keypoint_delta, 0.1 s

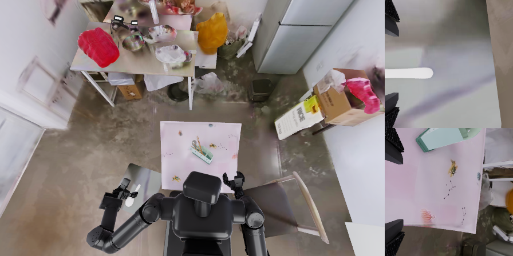R 286 1284 224, -6 59 81, 99 -4 10, 82. L -524 1414 101, 14 95 28, 89 0 -45, 82. Camera 1889, -1 90 43, 100 1 0

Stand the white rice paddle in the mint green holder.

L492505473500499500500499500
